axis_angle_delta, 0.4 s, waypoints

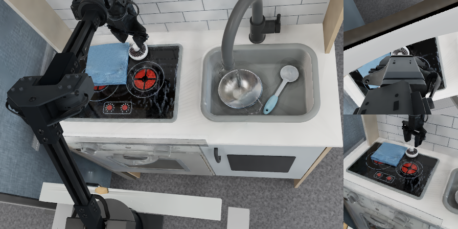R 402 28 131, -2 1 -100, -31 -95 0, 36. Camera 12 -250 757, 32 24 -92, 12 -97 -21

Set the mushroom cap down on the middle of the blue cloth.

position: -0.1 0.1 -2.0; rotation: 0.27 -0.96 0.00 0.8; gripper: 3.7
